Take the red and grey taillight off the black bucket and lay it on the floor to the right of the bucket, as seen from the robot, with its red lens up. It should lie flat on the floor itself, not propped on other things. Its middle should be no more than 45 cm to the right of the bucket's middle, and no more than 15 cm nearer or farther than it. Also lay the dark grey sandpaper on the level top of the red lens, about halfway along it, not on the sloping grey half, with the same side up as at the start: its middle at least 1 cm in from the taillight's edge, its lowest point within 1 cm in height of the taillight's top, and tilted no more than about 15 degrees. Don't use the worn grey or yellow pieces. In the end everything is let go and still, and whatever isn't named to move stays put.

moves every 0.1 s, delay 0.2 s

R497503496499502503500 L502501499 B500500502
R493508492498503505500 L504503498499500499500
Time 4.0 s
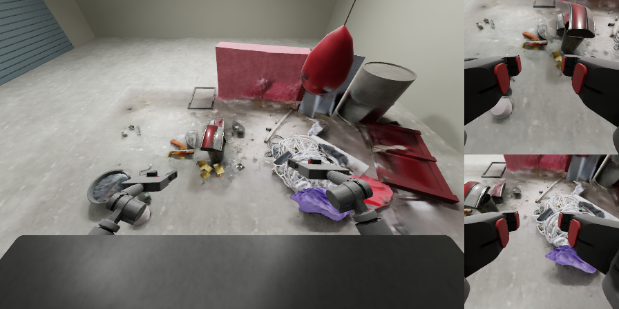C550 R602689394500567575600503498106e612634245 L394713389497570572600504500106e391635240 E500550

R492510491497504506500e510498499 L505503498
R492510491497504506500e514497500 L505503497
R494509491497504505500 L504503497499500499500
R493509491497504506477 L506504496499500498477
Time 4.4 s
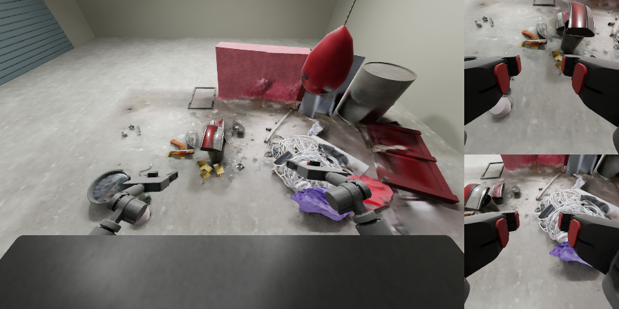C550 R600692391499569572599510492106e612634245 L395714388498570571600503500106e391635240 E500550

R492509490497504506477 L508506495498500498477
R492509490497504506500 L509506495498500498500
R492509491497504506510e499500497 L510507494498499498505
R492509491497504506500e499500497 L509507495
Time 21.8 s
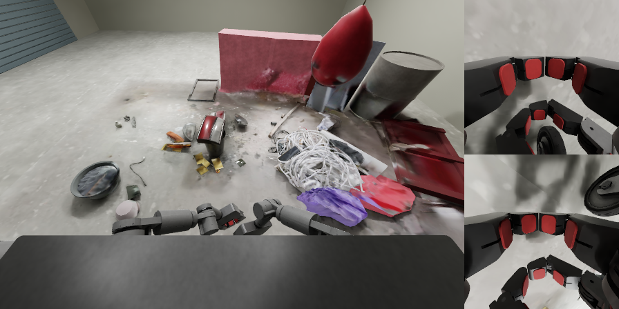C550 R506766295464591481414460468001e573618273 L505766330529594517588467533000e430618279 E500550

B516488506
B516488506
B516488506
B516488506
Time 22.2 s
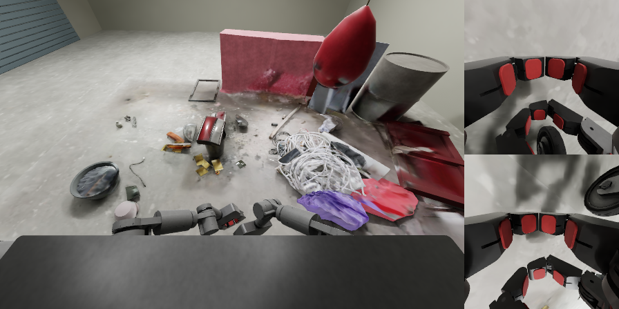C550 R506766295464591481414460468001e573618273 L505766330529594517588467533000e430618279 E500550

B516488507
B517488507
B517488507
B517488506
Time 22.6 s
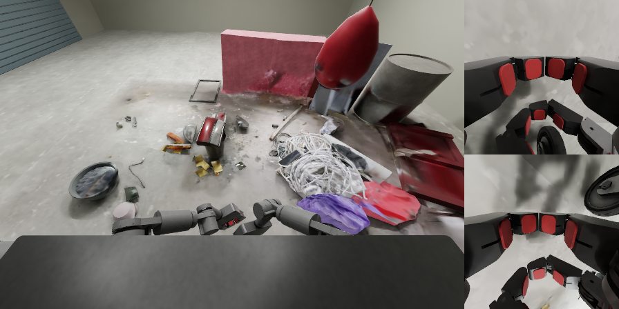C550 R506766295464591481414460468001e573618273 L505766330529594517588467533000e430618279 E500550

B516488506
B516488506
B516488507
B516488507
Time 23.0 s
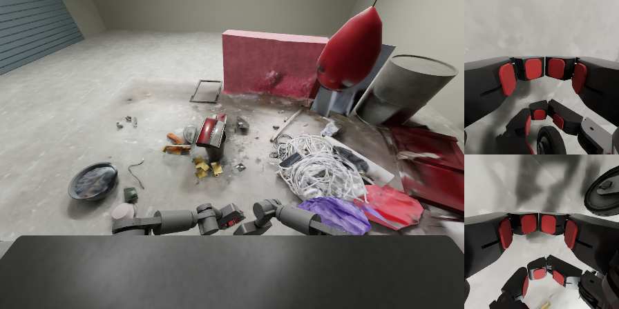C550 R506766295464591481414460468001e573618273 L505766330529594517588467533000e430618279 E500550

B516488507
B516488507
B516488506
B516488506
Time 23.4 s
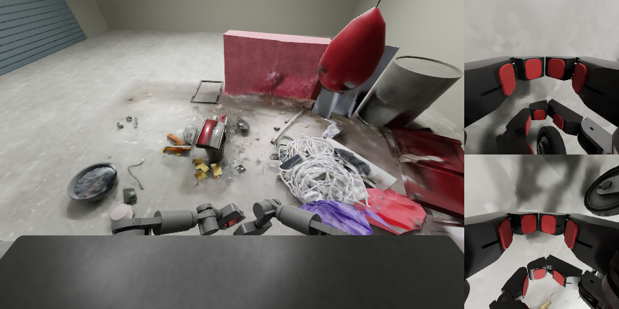C550 R506766295464591481414460468001e573618273 L505766330529594517588467533000e430618279 E500550

B516488506
B516488507
B516488507
B516488507
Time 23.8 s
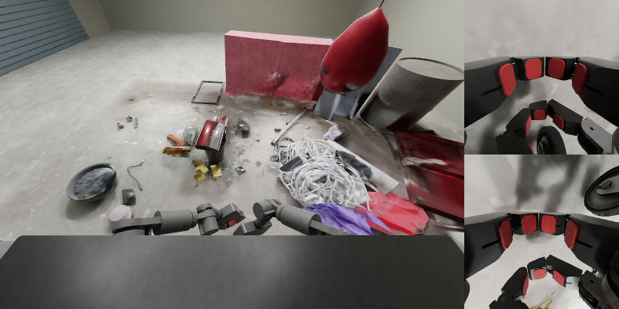C550 R506766295464591481414460468001e573618273 L505766330529594517588467533000e430618279 E500550

B516488506
B516488506
B516487506
B516487507
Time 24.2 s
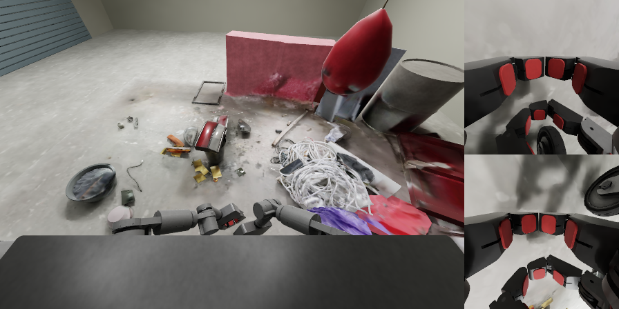C550 R506766295464591481414460468001e573618273 L505766330529594517588467533000e430618279 E500550

B517487507
B517488507
B517488507
B516488506
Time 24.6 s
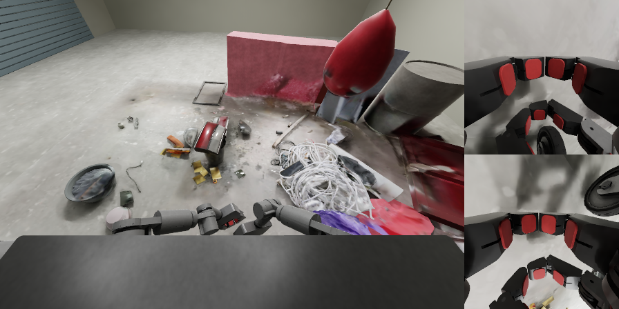C550 R506766295464591481414460468001e573618273 L505766330529594517588467533000e430618279 E500550

B516488506
B516488506
B516488506
B516488507
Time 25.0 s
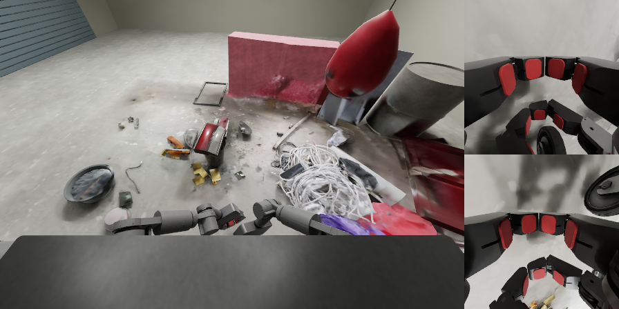C550 R506766295464591481414460468001e573618273 L505766330529594517588467533000e430618279 E500550

B516488507
B516488507
B516488507
B516488506
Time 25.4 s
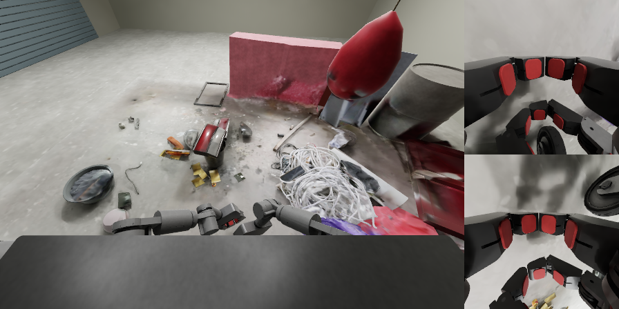C550 R506766295464591481414460468001e573618273 L505766330529594517588467533000e430618279 E500550

B516488506
B516488506
B516488507
B516488507
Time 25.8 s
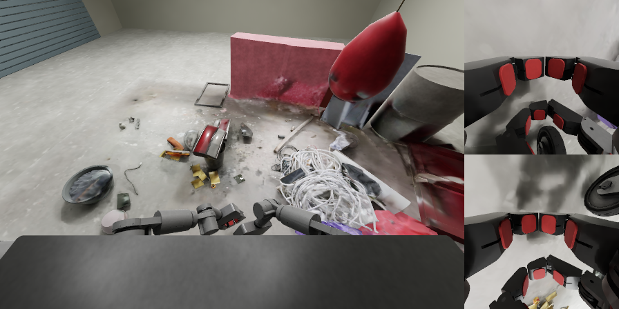C550 R506766295464591481414460468001e573618273 L505766330529594517588467533000e430618279 E500550

B516488507
B516487507
B516487506
B516487506
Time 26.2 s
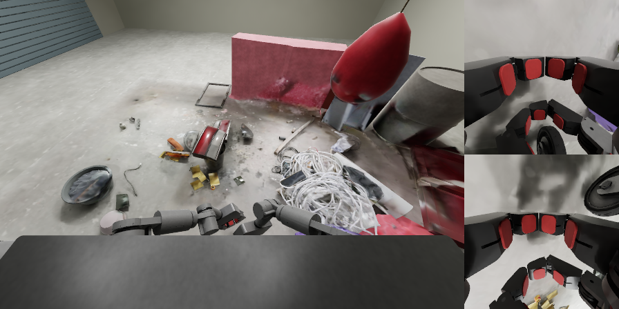C550 R506766295464591481414460468001e573618273 L505766330529594517588467533000e430618279 E500550

B516488506
B516488506
B516488507
B516488507
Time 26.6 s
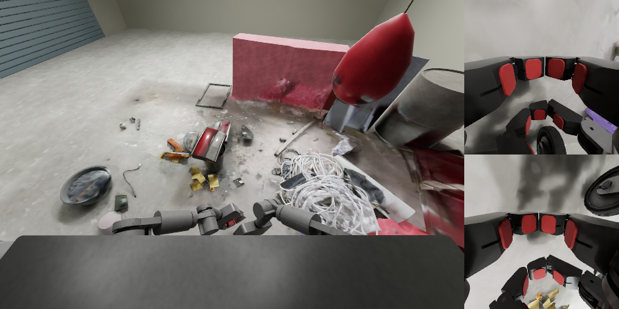C550 R506766295464591481414460468001e573618273 L505766330529594517588467533000e430618279 E500550

B516488507
B516488506
B516488506
B516488507
